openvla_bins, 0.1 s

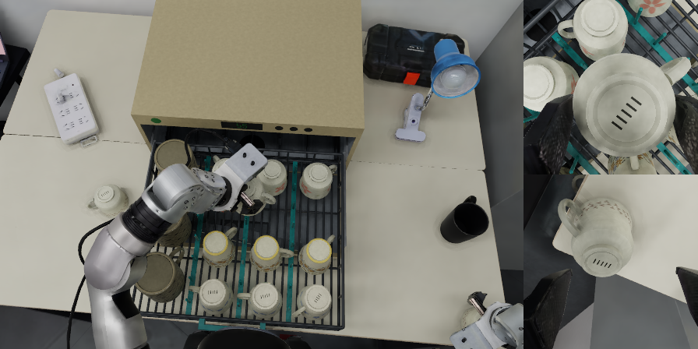R 430 275 822, 22 25 94, -51 -79 33, 77. L -29 34 804, 41 6 91, 66 67 -34, 65. Camera 958, 0 -40 -92

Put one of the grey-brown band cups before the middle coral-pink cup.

129 129 128 128 128 129 242 131 129 130 127 125 130 146
